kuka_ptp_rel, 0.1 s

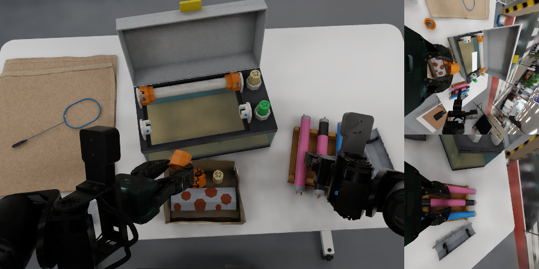R joints -8 -51 27 -114 -92 33 -62, 440 -287 31, 54 -13 -83, -22 -97 0, 32. L joints -13 56 -32 -144 104 30 53, 368 49 203, 59 -48 -65, -30 -87 38, 41. Camera 152 5 824, 41 0 -91, -2 -100 -1

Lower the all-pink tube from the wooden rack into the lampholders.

R: PTP_REL {A1 -0.58, A2 -0.14, A3 -0.19, A4 -2.30, A5 -1.60, A6 0.86, A7 -4.01}
R: GRIP(33.4)
L: GRIP(36.3)
